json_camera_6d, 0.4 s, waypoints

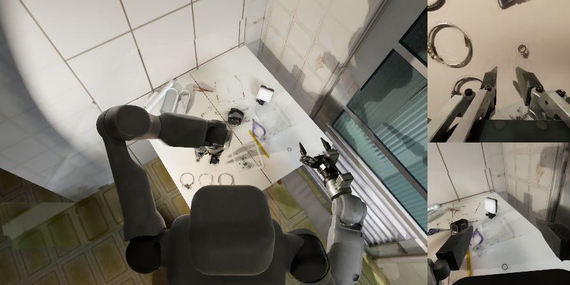R 380 -6 1130, -23 -76 61, 97 -21 11, 88. L 12 86 1287, 1 40 92, 28 -88 38, 27. Camera 1252, -1 -40 -92
{"right": {"position": [0.380, -0.006, 1.130], "rotation": [-0.045, -0.613, -0.788, 0.972, -0.208, 0.107], "gripper": 0.088}, "left": {"position": [0.012, 0.086, 1.287], "rotation": [-0.960, -0.253, 0.121, 0.281, -0.883, 0.376], "gripper": 0.027}}

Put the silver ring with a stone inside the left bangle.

{"right": {"position": [0.380, -0.006, 1.130], "rotation": [-0.045, -0.613, -0.788, 0.972, -0.208, 0.107], "gripper": 0.088}, "left": {"position": [0.000, 0.066, 1.295], "rotation": [-0.988, -0.140, 0.069, 0.156, -0.910, 0.385], "gripper": 0.026}}
